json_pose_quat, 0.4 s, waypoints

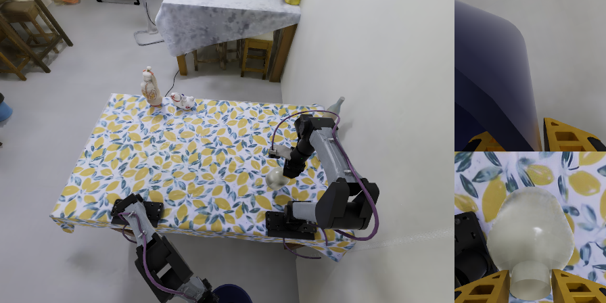R 158 -268 147, -15 19 -97, 95 -25 -19, 28. L -311 -6 -204, -24 -10 -96, 33 93 -18, 11. Camera -191 -48 842, 51 2 -86, 7 -100 2
{"right": {"position": [0.158, -0.268, 0.147], "rotation": [0.121, -0.790, -0.601, 0.001], "gripper": 0.028}, "left": {"position": [-0.311, -0.006, -0.204], "rotation": [0.112, -0.178, -0.975, 0.074], "gripper": 0.011}}

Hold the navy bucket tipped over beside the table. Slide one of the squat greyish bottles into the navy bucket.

{"right": {"position": [0.120, -0.203, 0.158], "rotation": [0.232, -0.767, -0.598, -0.002], "gripper": 0.000}, "left": {"position": [-0.328, -0.003, -0.105], "rotation": [0.204, -0.105, -0.972, 0.057], "gripper": 0.000}}
